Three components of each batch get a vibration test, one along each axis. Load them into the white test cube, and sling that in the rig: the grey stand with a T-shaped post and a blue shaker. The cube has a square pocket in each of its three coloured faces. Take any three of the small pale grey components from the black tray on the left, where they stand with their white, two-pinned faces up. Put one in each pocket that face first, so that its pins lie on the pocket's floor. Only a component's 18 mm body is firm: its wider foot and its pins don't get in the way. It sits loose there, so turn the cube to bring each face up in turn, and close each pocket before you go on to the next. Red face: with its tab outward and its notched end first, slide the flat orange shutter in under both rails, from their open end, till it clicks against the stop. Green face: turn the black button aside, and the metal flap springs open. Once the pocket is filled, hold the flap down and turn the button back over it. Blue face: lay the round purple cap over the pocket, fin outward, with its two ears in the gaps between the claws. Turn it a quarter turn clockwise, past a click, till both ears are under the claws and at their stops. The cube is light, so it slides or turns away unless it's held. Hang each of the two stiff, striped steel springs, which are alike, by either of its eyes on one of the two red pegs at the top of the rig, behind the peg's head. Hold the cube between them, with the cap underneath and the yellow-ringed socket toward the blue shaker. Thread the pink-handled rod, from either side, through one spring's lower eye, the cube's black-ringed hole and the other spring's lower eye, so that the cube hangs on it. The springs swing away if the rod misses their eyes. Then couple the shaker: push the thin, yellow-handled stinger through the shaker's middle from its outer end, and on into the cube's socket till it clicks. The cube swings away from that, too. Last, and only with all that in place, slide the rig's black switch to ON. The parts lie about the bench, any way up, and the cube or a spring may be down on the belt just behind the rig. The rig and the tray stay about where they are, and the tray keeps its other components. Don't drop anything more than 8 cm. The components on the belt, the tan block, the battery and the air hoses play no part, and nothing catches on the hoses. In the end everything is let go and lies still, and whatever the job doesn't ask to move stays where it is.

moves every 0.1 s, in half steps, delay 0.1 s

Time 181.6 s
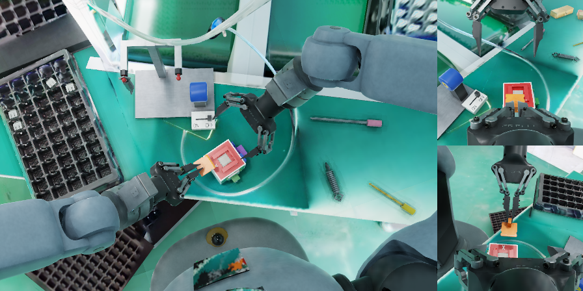C579 R503740301443576468444492582100e621645294 L492748288557571541556503417007e384633240

R508536483503500488500 L504524498496500504494
R510542485503500486500 L500518502498500504494
R510542483501498488500 L500516500
R507534487501498490500 L500512500498498502494
R507530489501500492500 L500512500
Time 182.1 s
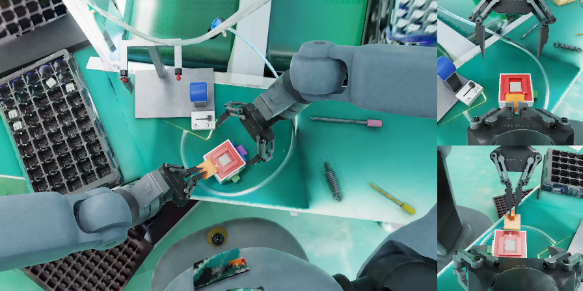C579 R506750299452583472444496583101e618645297 L493754288554575539557501418007e388636246

R505524488501500494500 L500510500498500502494
R505516488 L498508500
R503512488500498496500 L498504502
R503514490
R501514488498498496500
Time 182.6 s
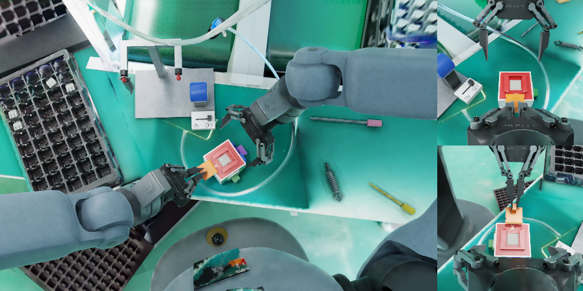C579 R507754299455585474445497584101e616646299 L494755288553576538557501418007e388636247

R503514490
R503514492500498496500
R503512490
R501506490
R501504490
